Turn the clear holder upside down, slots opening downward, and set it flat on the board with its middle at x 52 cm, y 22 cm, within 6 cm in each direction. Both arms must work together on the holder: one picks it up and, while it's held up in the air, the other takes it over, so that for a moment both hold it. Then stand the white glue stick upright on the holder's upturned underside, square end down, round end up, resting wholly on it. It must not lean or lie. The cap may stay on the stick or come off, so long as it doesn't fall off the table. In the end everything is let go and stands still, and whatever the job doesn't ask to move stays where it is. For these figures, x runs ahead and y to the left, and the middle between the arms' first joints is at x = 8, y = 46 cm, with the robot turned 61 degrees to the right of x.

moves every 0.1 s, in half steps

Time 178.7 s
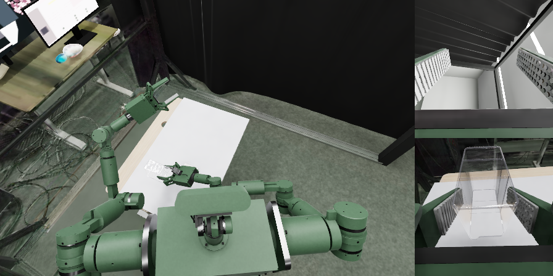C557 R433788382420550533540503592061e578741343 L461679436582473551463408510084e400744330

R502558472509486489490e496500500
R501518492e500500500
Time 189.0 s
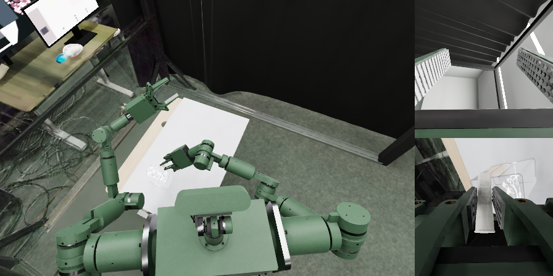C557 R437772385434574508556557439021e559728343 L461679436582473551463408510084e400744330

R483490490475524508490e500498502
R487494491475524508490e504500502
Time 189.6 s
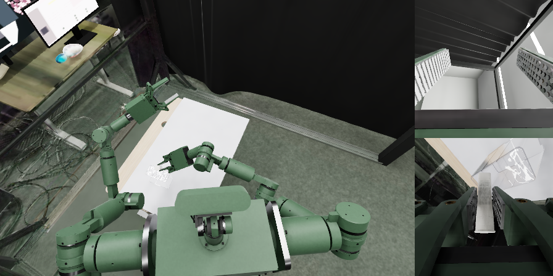C557 R433772383430571508534543416021e558730341 L461679436582473551463408510084e400744330

R492508495477524508490
R496506498488514503490e509502507
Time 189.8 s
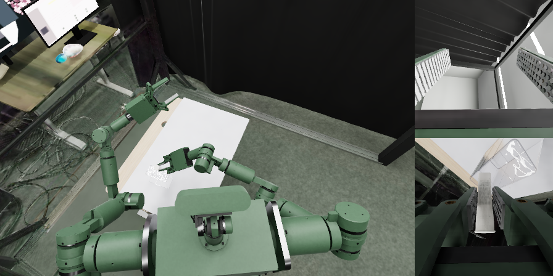C557 R433772383429570508526537411021e559731340 L461679436582473551463408510084e400744330

R496504496488512503490e511498511
R498504500484518505490
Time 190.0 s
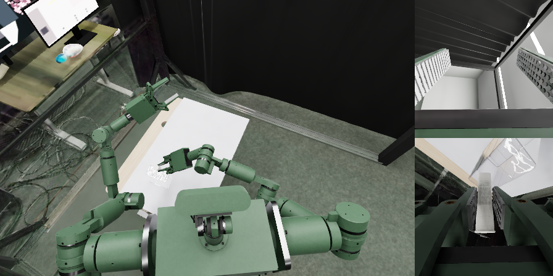C557 R432773383428569509520533408021e560731341 L461679436582473551463408510084e400744330

R496506498486514505490
R494504497486514505490
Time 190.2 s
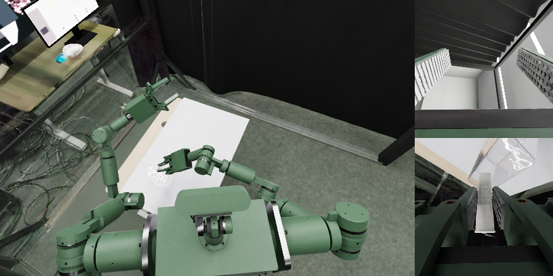C557 R432773383427568509514528405021e560732340 L461679436582473551463408510084e400744330

R496504498486514505490
R496504498488512505490e510504505
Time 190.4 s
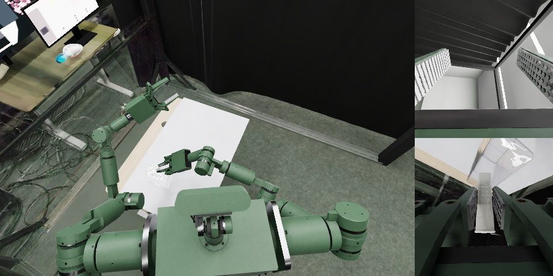C557 R431774382426567509509522403021e560733339 L461679436582473551463408510084e400744330

R496504498490512503490e511500509
R498504500492510501490
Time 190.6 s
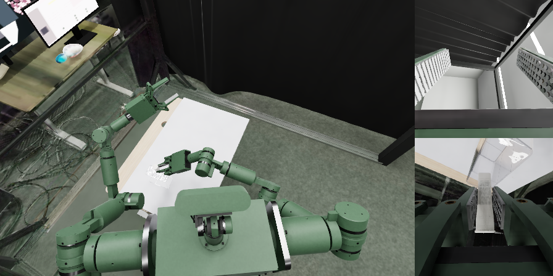C557 R431774382426567510504519402021e561733340 L461679436582473551463408510084e400744330

R498504498490510503490
R498504498490510503490
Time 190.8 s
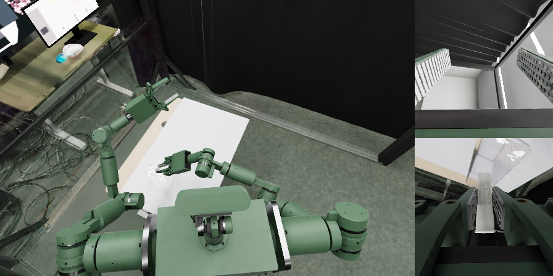C557 R431774382426566510500515401021e561734339 L461679436582473551463408510084e400744330

R496502498490510503490
R496502498490510503490e509500507
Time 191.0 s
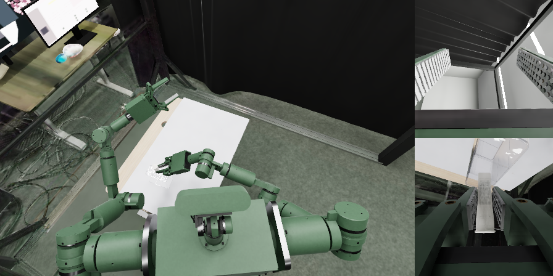C557 R430775382425566510496511401021e561734339 L461679436582473551463408510084e400744330

R496504498492510503490e511500509
R498504502492510503490
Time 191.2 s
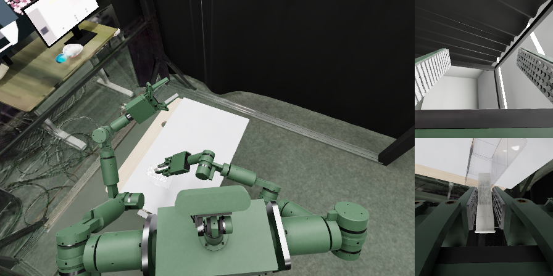C557 R430775382425565511492507401021e562734340 L461679436582473551463408510084e400744330

R498504498490510503490
R498504498490510503490
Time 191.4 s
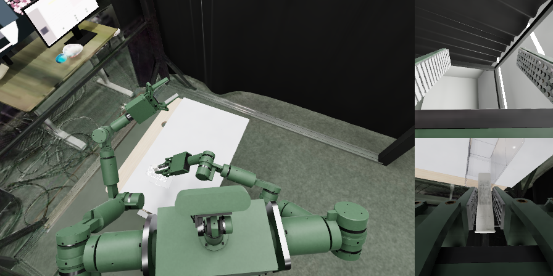C557 R430775382424564511488503401021e562735339 L461679436582473551463408510084e400744330

R496502498490510503490
R498502500496506502490e505498506
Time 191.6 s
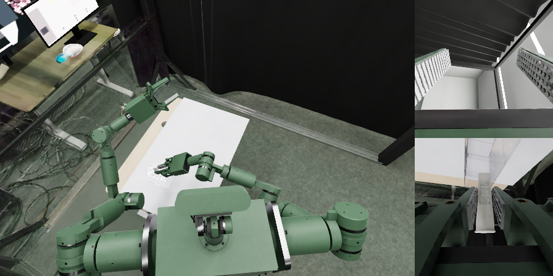C557 R429775381424564512485500401021e562736338 L461679436582473551463408510084e400744330

Re507496511
hold
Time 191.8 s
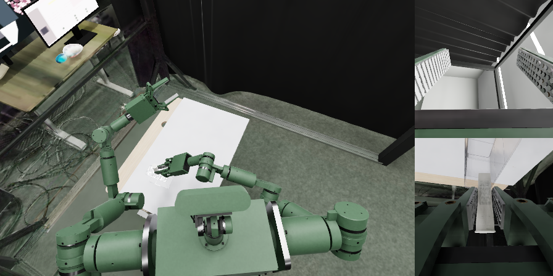C557 R429776381424564512484500401021e563735339 L461679436582473551463408510084e400744330

hold
hold
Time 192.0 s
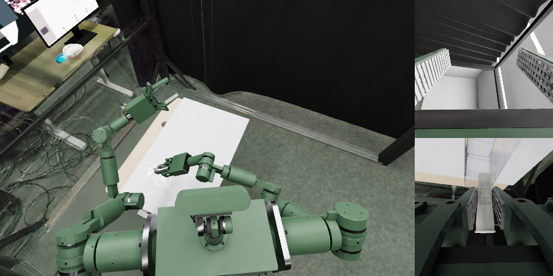C557 R429776381424564512484500401021e563735339 L461679436582473551463408510084e400744330

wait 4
R500502500
R500504500
